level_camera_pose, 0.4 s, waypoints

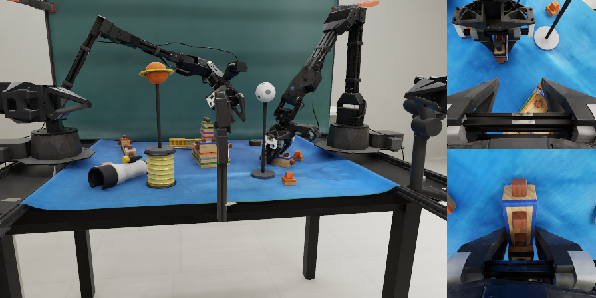R 161 259 981, -22 97 14, -56 -1 -83, 31. L 48 126 1008, 51 75 -43, -59 -7 -81, 56. Camera 274, 0 22 98, 100 0 0
R540565495478597514444499417031 L512532502551575457441493419056

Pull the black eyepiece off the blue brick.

R540565495478597514444499417019 L524544504557571459444497417056
